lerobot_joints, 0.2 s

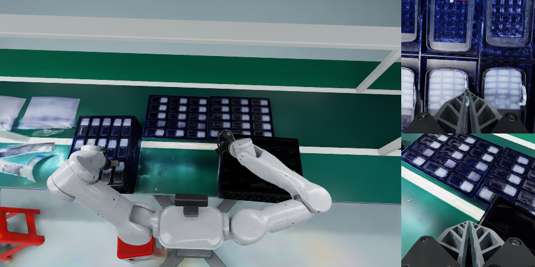R joints -2 -18 7 -129 127 48 -45, 418 -135 279, 53 29 -80, 48 -88 0, 0. L joints 112 58 -54 -110 -134 22 -15, 297 456 170, 16 2 -99, 10 -100 0, 3. Camera -80 -26 1338, 46 1 -89, 3 -100 1
{"right_j1.pos": -2.2, "right_j2.pos": -18.1, "right_j3.pos": 7.5, "right_j4.pos": -128.7, "right_j5.pos": 127.3, "right_j6.pos": 48.5, "right_j7.pos": -45.1, "right_grip.pos": 0, "left_j1.pos": 112.2, "left_j2.pos": 57.5, "left_j3.pos": -54.3, "left_j4.pos": -110.0, "left_j5.pos": -134.5, "left_j6.pos": 21.9, "left_j7.pos": -14.6, "left_grip.pos": 3}

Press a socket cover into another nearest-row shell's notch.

{"right_j1.pos": -2.2, "right_j2.pos": -18.1, "right_j3.pos": 7.5, "right_j4.pos": -128.7, "right_j5.pos": 127.3, "right_j6.pos": 48.5, "right_j7.pos": -45.1, "right_grip.pos": 0, "left_j1.pos": 112.3, "left_j2.pos": 57.5, "left_j3.pos": -54.3, "left_j4.pos": -109.8, "left_j5.pos": -134.5, "left_j6.pos": 22.2, "left_j7.pos": -14.7, "left_grip.pos": 0}
